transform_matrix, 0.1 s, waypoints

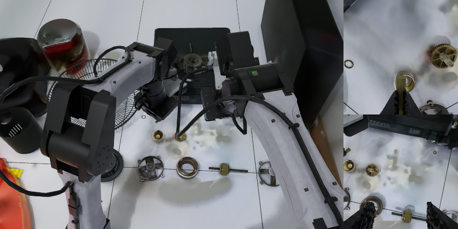R 313 -78 218, 46 12 -88, 28 -96 1, 52. L 357 73 79, 6 -9 -99, -55 -83 4, 6. Camera -96 -17 779, 55 7 -83, 12 -99 0
right matrix: 0.846 0.277 0.456 0.313 0.251 -0.961 0.118 -0.078 0.471 0.015 -0.882 0.218; gripper: 0.052
left matrix: 0.833 -0.550 0.062 0.357 -0.544 -0.834 -0.088 0.073 0.100 0.039 -0.994 0.079; gripper: 0.006

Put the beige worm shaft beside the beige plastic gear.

right matrix: 0.844 0.233 0.483 0.297 0.218 -0.972 0.087 -0.110 0.489 0.032 -0.871 0.259
left matrix: 0.915 -0.372 0.158 0.360 -0.365 -0.928 -0.070 0.047 0.172 0.007 -0.985 0.098; gripper: 0.000
